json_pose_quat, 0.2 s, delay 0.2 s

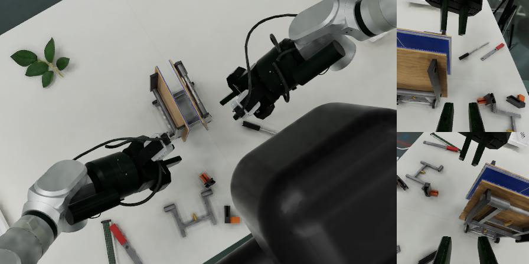R 296 -103 138, 3 75 -67, 96 16 23, 30. L 282 67 134, -11 -80 -59, -99 4 13, 17. Camera 156 80 1167, 13 -9 -99, -56 -83 0
{"right": {"position": [0.296, -0.103, 0.138], "rotation": [0.233, -0.553, -0.726, -0.336], "gripper": 0.030}, "left": {"position": [0.282, 0.067, 0.134], "rotation": [0.365, 0.636, -0.623, 0.272], "gripper": 0.017}}

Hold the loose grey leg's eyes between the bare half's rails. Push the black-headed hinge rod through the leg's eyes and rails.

{"right": {"position": [0.294, -0.109, 0.135], "rotation": [0.189, -0.487, -0.797, -0.305]}, "left": {"position": [0.260, 0.066, 0.131], "rotation": [0.358, 0.669, -0.608, 0.234], "gripper": 0.016}}
